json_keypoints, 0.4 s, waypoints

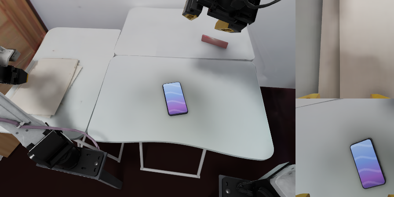R 271 -63 326, 46 29 -84, 0 -95 -33, 52. L 256 605 38, 49 0 -87, 3 -100 2, 33. Camera -77 -30 554, 51 17 -84, 20 -98 -8
{"right": {"points": [215.1, -98.1, 426.6, 270.8, -29.4, 337.8, 270.7, -97.4, 314.3]}, "left": {"points": [197.4, 605.6, 142.5, 256.8, 579.0, 38.3, 255.3, 631.8, 37.3]}}

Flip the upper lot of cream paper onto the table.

{"right": {"points": [215.1, -98.1, 426.7, 270.8, -29.7, 337.8, 270.7, -97.2, 314.5]}, "left": {"points": [196.4, 601.7, 135.5, 255.5, 575.3, 31.2, 254.1, 627.0, 30.1]}}
